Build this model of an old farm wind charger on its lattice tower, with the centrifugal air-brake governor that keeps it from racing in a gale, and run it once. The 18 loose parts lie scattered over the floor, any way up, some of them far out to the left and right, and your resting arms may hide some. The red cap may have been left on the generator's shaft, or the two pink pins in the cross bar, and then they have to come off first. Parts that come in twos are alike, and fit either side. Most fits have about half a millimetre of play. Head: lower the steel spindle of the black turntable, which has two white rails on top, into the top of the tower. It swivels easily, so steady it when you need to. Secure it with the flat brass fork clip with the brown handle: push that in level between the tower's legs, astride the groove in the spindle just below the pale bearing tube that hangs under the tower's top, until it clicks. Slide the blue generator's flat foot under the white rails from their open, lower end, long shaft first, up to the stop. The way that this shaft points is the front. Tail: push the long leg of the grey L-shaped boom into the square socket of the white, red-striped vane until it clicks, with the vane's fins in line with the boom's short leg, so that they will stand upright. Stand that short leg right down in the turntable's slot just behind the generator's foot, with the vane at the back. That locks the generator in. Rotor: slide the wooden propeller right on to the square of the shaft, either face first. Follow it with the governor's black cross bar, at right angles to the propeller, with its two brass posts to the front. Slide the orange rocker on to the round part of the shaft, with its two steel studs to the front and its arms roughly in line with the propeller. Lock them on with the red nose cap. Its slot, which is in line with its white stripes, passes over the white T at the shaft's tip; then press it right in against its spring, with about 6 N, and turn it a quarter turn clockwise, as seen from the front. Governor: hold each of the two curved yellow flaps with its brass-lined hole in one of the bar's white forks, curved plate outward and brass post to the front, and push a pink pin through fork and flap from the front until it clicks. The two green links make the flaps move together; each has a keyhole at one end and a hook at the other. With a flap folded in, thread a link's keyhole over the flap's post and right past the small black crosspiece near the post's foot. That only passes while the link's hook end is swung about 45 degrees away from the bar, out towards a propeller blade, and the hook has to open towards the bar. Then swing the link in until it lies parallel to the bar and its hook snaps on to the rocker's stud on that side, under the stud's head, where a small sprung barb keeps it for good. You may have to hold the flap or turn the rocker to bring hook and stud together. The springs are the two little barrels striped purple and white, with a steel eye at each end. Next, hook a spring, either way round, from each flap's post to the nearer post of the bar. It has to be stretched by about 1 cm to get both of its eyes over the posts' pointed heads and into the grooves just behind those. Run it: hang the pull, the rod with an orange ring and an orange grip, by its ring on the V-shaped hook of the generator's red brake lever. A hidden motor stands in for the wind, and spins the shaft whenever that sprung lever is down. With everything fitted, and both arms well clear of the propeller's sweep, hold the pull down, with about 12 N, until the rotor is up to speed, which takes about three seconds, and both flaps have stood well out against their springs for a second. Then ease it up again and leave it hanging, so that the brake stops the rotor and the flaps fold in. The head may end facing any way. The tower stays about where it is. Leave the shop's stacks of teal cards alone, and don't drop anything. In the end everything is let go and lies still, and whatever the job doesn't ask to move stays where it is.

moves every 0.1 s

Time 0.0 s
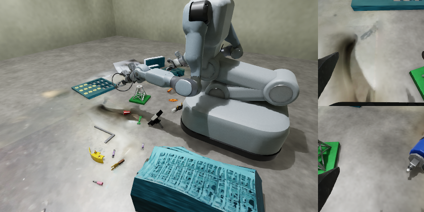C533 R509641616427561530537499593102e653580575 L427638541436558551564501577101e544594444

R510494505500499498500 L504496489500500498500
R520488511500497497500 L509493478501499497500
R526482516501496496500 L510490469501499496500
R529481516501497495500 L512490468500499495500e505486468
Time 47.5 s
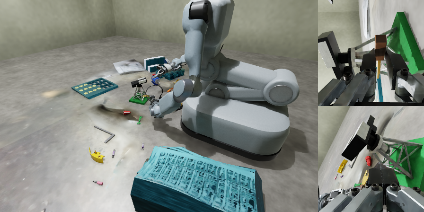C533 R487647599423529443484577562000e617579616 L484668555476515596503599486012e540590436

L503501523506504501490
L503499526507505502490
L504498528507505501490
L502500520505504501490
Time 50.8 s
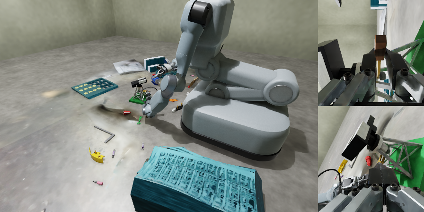C533 R487647599423529443484577562000e617579616 L478666573487499599501600501012e524595458

L496500501
L497500501
L497501501e493498502
L497500501e492498502
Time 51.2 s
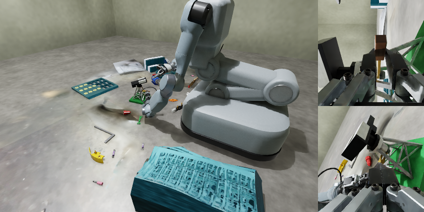C533 R487647599423529443484577562000e617579616 L477667573487499599502600501012e523594459

L497500501
L495500500
L495499500
L496499501
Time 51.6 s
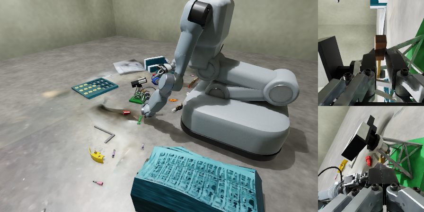C533 R487647599423529443484577562000e617579616 L476667573487499599501600501012e521594460

L494499502
L492499503
L493499502
L493499502
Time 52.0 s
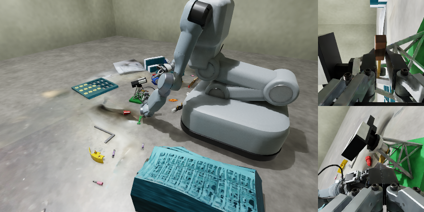C533 R487647599423529443484577562000e617579616 L474667574487499599501600501013e520594462

L493499503
L493499504
L493499503
L493499502
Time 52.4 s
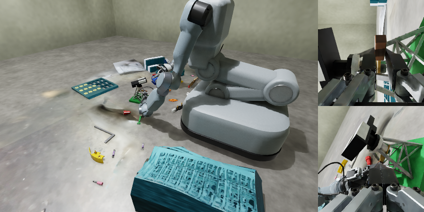C533 R487647599423529443484577562000e617579616 L471667575487499599501600501013e519594464

L496499502
L497499501
L497499501
L497499501
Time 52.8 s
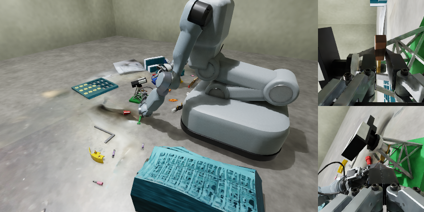C533 R487647599423529443484577562000e617579616 L471667575487499599501600501013e518594465

L497499501
L497499501
L497499501
L497499501
L497499501500499501514
L497499501500499501510
